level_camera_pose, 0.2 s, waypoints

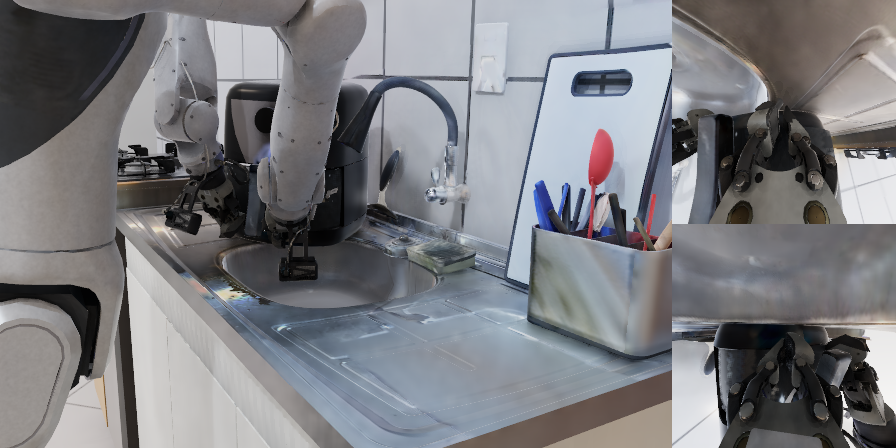R -100 299 1221, -11 59 80, -99 1 -15, 0. L -212 296 1258, 23 91 34, -79 -3 61, 0. Camera 320, 0 22 98, 100 0 0
R475575555489559580401501485000 L447574565523591534421497561000

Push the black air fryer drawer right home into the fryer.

R475575556488559580401500485000 L448574566524591535421498561000
